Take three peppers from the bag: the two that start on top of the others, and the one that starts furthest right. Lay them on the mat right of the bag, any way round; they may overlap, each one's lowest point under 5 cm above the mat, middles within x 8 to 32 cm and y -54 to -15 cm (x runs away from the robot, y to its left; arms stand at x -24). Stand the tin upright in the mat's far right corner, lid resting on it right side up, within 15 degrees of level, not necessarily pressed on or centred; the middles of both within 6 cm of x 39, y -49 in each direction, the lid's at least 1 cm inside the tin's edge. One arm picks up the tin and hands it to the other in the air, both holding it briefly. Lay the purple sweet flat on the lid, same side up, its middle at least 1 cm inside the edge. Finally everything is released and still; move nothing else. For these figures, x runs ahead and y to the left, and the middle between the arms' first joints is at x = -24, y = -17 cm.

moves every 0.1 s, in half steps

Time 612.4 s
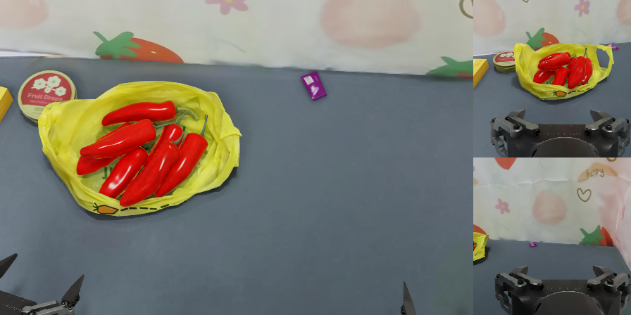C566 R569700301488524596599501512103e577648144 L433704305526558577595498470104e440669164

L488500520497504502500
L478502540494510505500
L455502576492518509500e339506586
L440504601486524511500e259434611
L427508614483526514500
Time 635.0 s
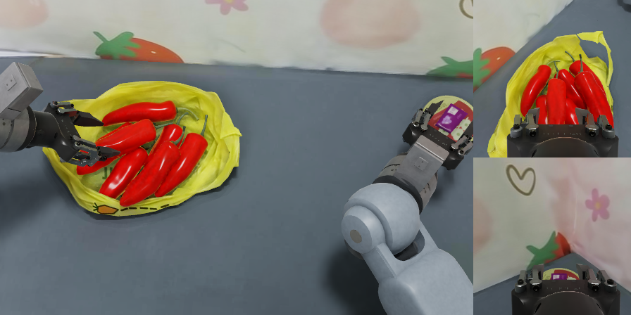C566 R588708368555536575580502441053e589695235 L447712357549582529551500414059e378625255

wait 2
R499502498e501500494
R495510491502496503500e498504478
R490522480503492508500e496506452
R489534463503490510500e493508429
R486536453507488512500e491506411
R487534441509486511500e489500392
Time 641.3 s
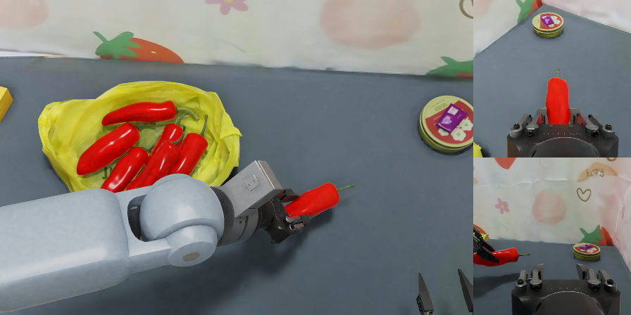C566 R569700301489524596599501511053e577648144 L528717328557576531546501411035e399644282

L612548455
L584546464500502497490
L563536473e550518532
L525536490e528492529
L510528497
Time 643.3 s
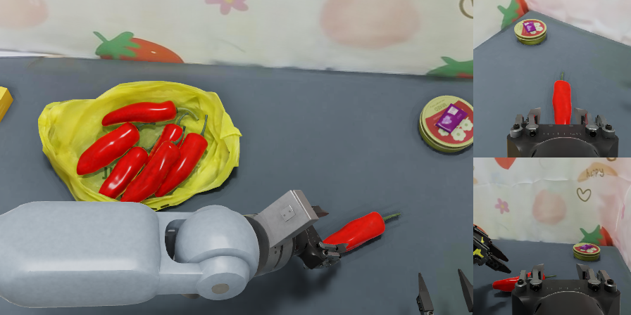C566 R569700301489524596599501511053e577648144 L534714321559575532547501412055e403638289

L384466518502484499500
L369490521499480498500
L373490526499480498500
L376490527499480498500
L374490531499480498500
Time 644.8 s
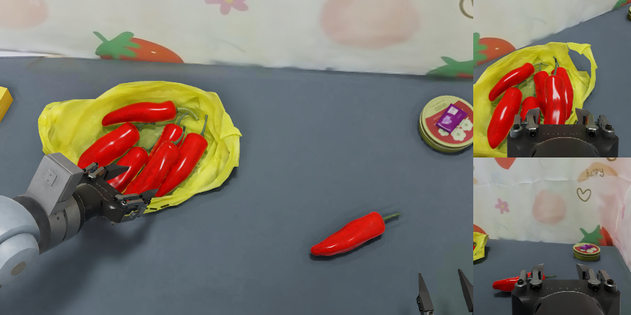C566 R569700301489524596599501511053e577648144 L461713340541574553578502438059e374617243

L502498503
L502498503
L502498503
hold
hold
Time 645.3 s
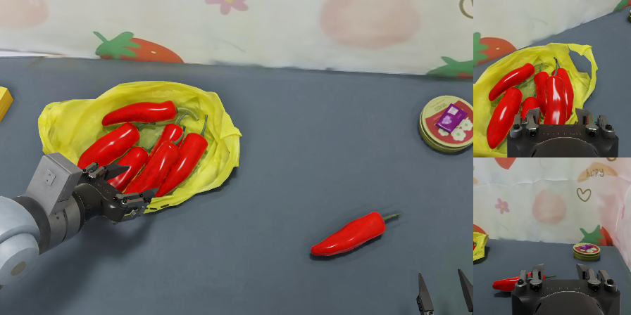C566 R569700301489524596599501511053e577648144 L461713340541574554579501439059e374617243

hold
hold
L506510508
L514522517
L515528519
L511530517
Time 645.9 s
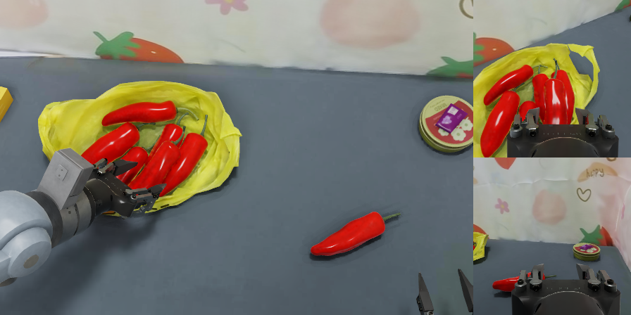C566 R569700301489524596599501511053e577648144 L464716343541573554579501439059e375618248

L510526515
L510524513
L505514506500500500461
L500506500498500501461
L497502500498500501471
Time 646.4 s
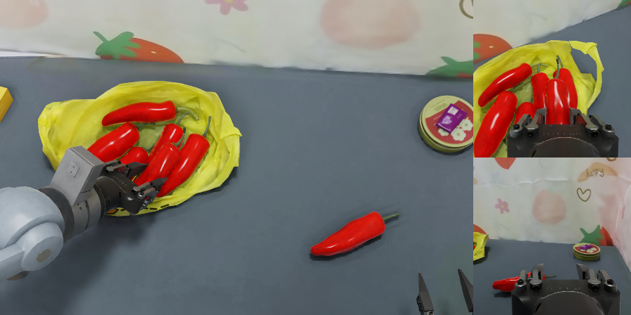C566 R569700301489524596599501511053e577648144 L465720346541574554579501439036e376620252

L500500500500500500485
L500500500500500500486
L500500500500500500486
L495482494
L491464489
L491454489
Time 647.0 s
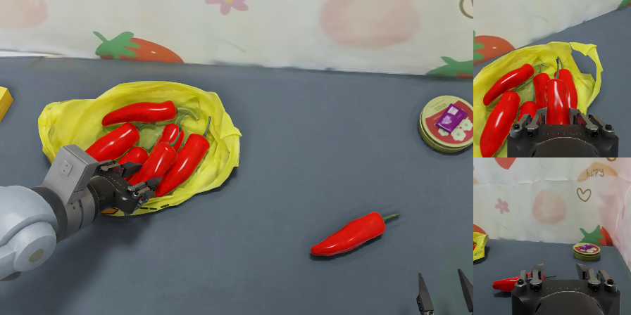C566 R569700301489524596599501511053e577648144 L464717345541574553579501439035e375619250

L496456488
L498474491
L502488499
hold
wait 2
L521494494500504500490
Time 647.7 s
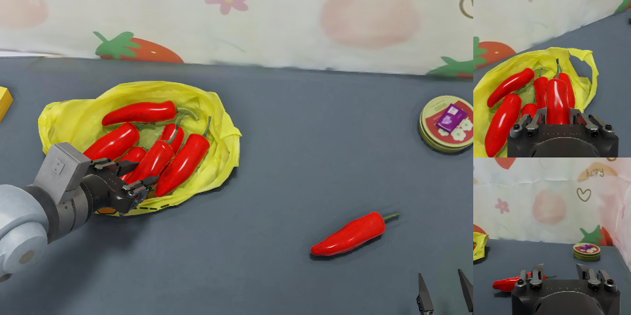C566 R569700301489524596599501511053e577648144 L464712343541574553579501438035e375618248

L541490488498506501490
L586486480497514502490
L617484477495520504490
L635494480495524504490
L634504486497522505490
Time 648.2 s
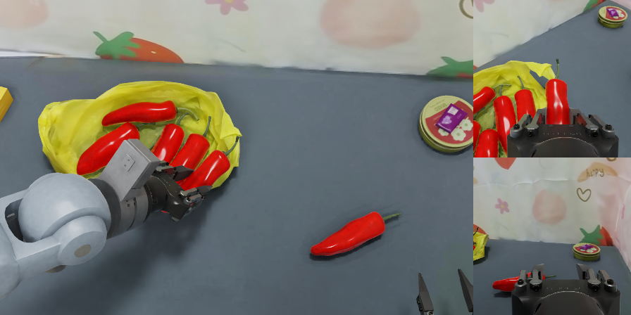C566 R569700301489524596599501511053e577648144 L488711338545577544569501428035e381622264

L631516491495522507490
L627518497495522507490
L624524502496520508490
L624526502496522508490
L618538498495520507490
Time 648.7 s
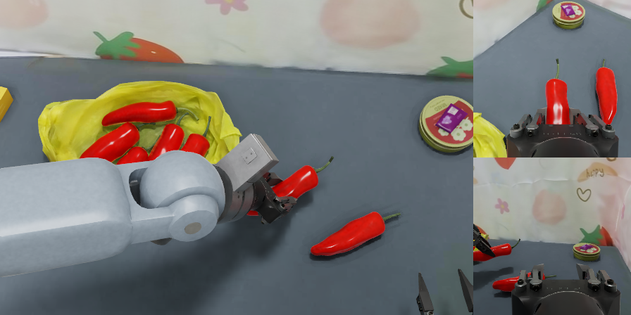C566 R569700301489524596599501511053e577648144 L522716336548582531553501415035e402629291

L607548500497516505490
L577548498497512505490
L552544498497510505490e565490543
L522536503e542476531
L506528508
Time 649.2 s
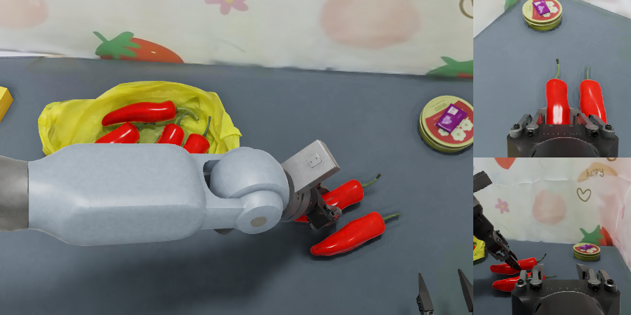C566 R569700301489524596599501511053e577648144 L538726335548584524545500411035e419630303

L497518505
L500508500e504492505
Le502490503
hold
hold
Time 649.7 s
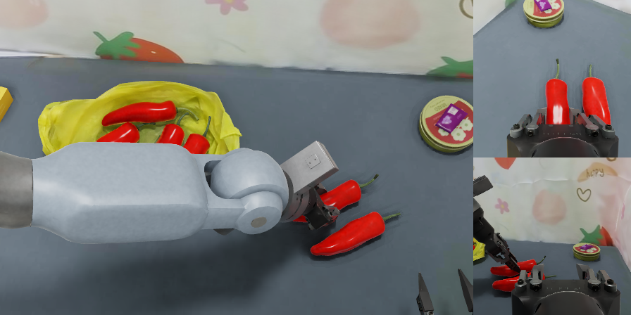C566 R569700301489524596599501511053e577648144 L538727336548584524545500411035e420629304

hold
L500500500500500500521
L500500500500500500521
L500498500500500500516e511464511
L500498500500500500505e515454516
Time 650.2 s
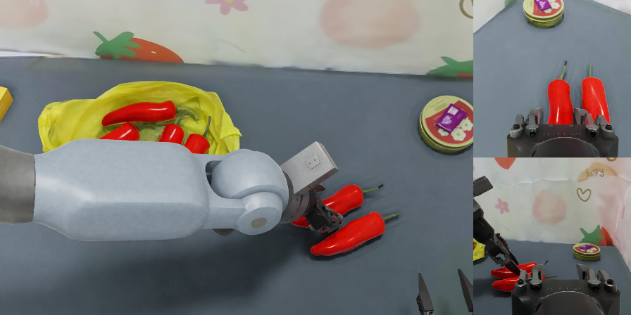C566 R569700301489524596599501511053e577648144 L538727335548584524545500411055e420626304

L492476499
L485460494
L464434493502498499500
L445414495502496499500e445420472
L412434505502484499500e427428456
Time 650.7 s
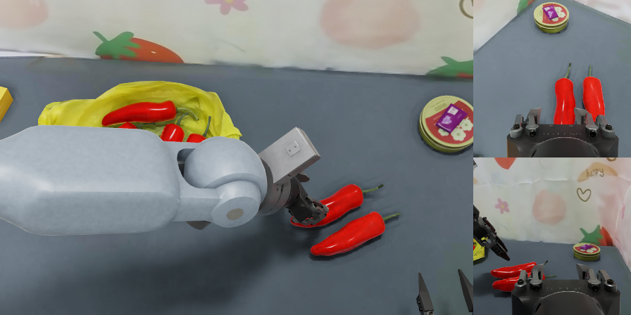C566 R569700301489524596599501511053e577648144 L528714336547584527549500413055e412614300

L393462516503476498500
L374490515500472497500
L378490520502472496500
L379490524503470498500
L378492522503472498500
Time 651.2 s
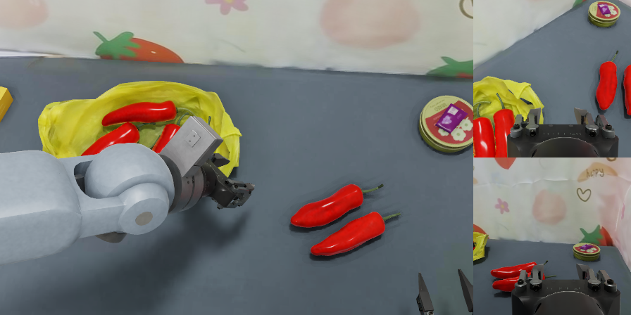C566 R569700301489524596599501511053e577648144 L497710342540582540569501428055e392610282

L381494523503472498495
L380498526502470496495
L413520525502472496500
L439542525502474499500
L473550514500482500500
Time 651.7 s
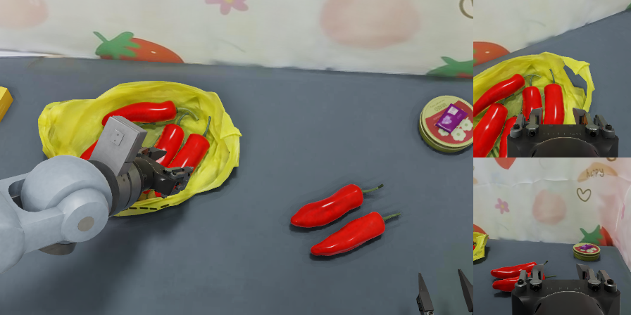C566 R569700301489524596599501511053e577648144 L474714349531580551585501447051e383612269

L493546511500488500500
L504526502
L499510498
hold
hold
L508512507
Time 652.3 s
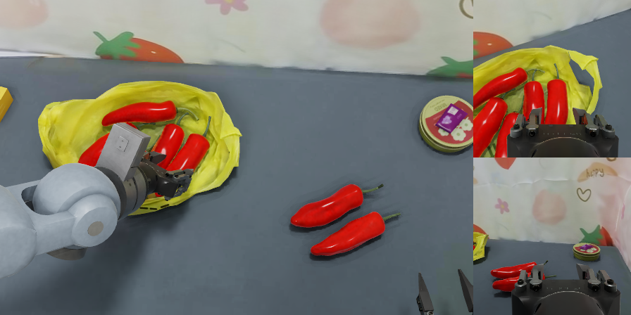C566 R569700301489524596599501511053e577648144 L474719349530580552587500450051e384614272

L517524509
L518530514
L512528516
L508526517
L510524515
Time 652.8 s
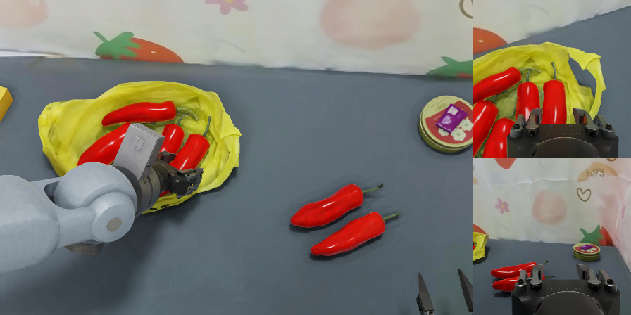C566 R569700301489524596599501511053e577648144 L478726353529580552587500450051e389616278

L505512509500500500470
L502502503500500500470
L501498502500500500479
L501498502500500500483
L501498502500500500483
L501498502500500500483
L498480494
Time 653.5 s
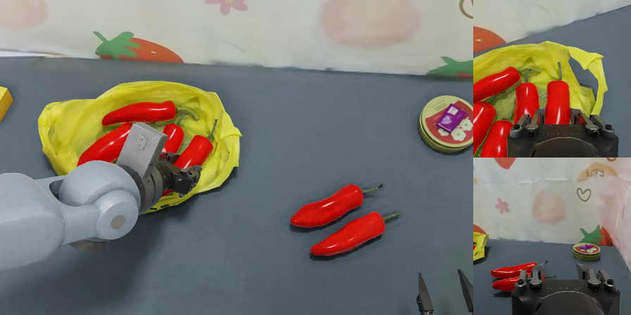C566 R569700301489524596599501511053e577648144 L478727353529581552587500450038e389617279

L494462489e479496470
L496454488e476494466
L497458487
L500476490
L502490499
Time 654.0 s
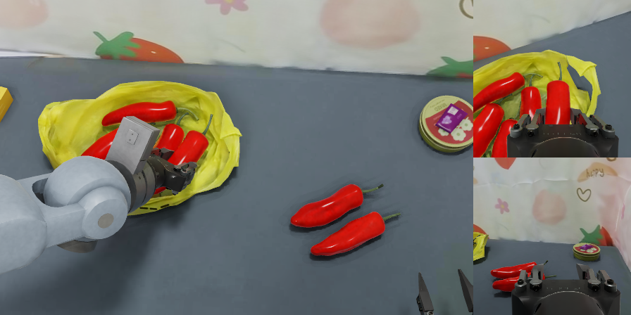C566 R569700301489524596599501511053e577648144 L477719351529580552587501450038e386615274

L500500497
hold
L511480494500506500490
L519462492500510500490
L544426491502518499490
L563404486502524499490
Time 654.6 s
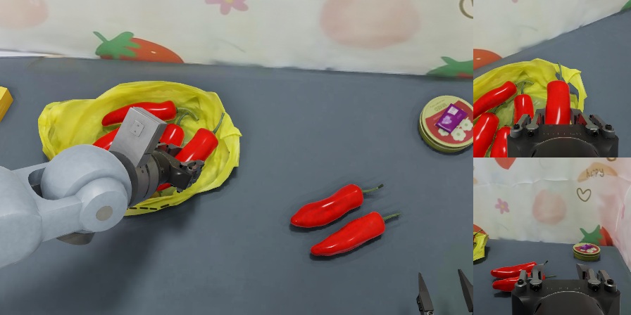C566 R569700301489524596599501511053e577648144 L482709349533581548582501442038e386612275

L595416494503528498490
L616444498502532499490
L625484501500532500490
L620508513502526499490
L611546509500526500490
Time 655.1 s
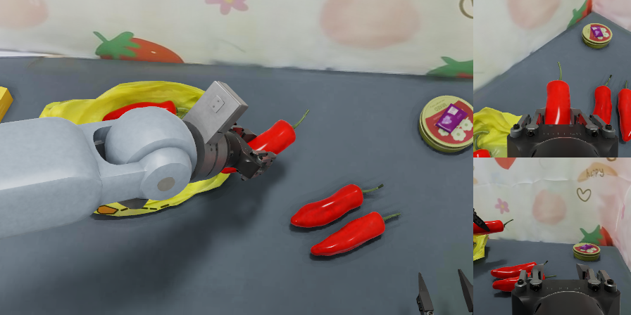C566 R569700301489524596599501511053e577648144 L509701349545580539565500424038e397609288

L601566509500528500490
L576590506498526501490
L553604506498522501490
L529590505498514501490
L517566505500510503490
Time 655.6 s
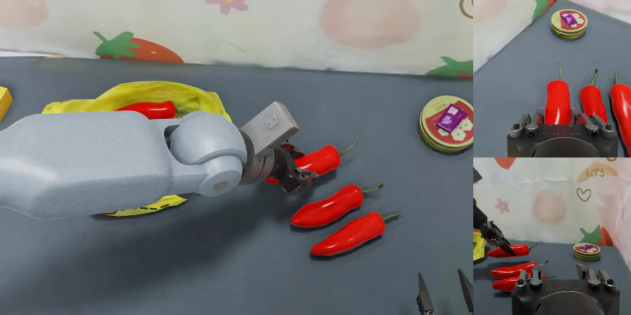C566 R569700301489524596599501511053e577648144 L529722349553580528546500411038e415618302

L507542505e527506515
L502532503e519502511
L498518501
L498506501
hold
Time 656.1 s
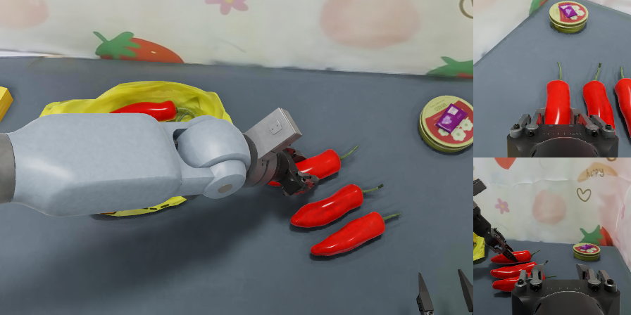C566 R569700301489524596599501511053e577648144 L530727350553580527545500411038e418619304

hold
L499502498500500500518
L499500498500500500518
L500500500500500500515
L499500498500500500505
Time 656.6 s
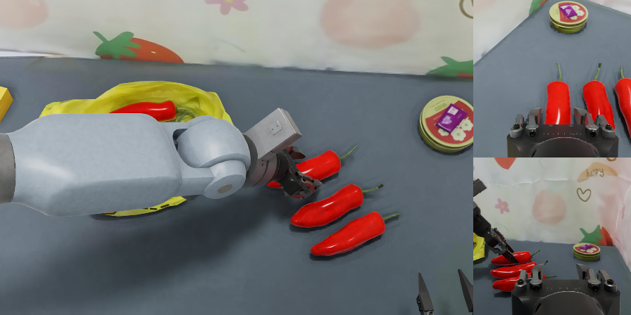C566 R569700301489524596599501511053e577648144 L530727350553580527545500411054e418619304

L491478495
L480456490e476464489
L468422485e456444473
L460402475
L470418478
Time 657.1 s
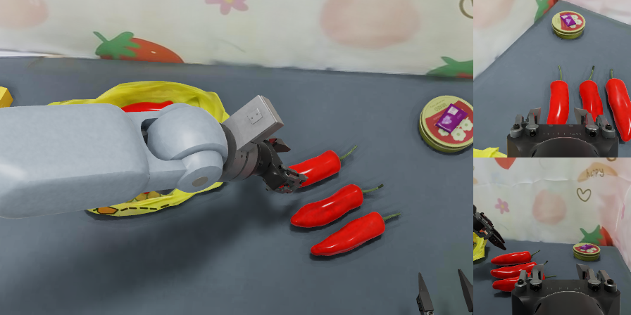C566 R569700301489524596599501511053e577648144 L522712347552581527545501411055e409609299

L486442483
L493474488
L500488497e499486498
L503496498e504490502
hold
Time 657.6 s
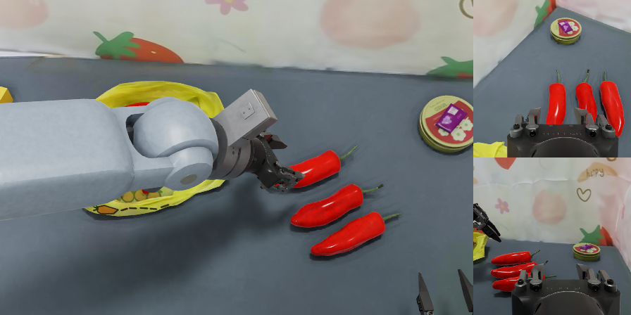C566 R569700301489524596599501511053e577648144 L521707345553580527545501411055e406605296

hold
hold
hold
hold
hold
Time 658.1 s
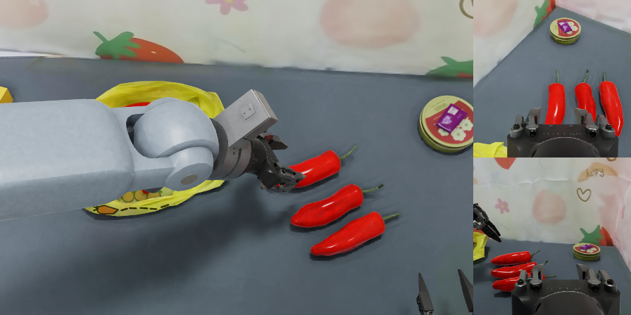C566 R569700301489524596599501511053e577648144 L521707345553580527545500411055e406605296

hold
hold
hold
hold
hold
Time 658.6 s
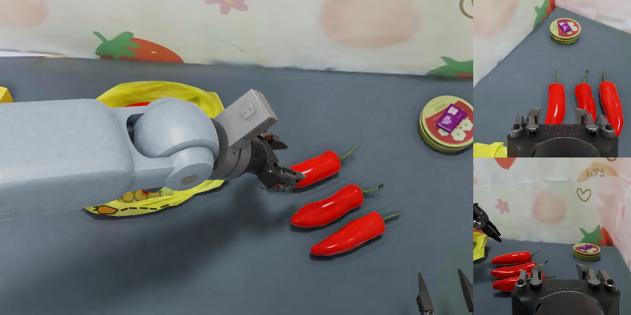C566 R569700301489524596599501511053e577648144 L521707345553580527545500411055e406605296

hold
hold
hold
hold
hold
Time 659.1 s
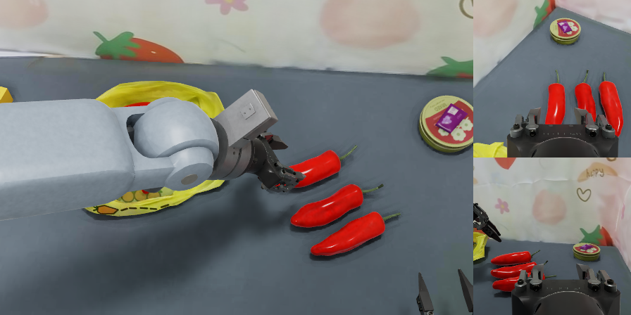C566 R569700301489524596599501511053e577648144 L521707345553580527545500411055e406605296

done
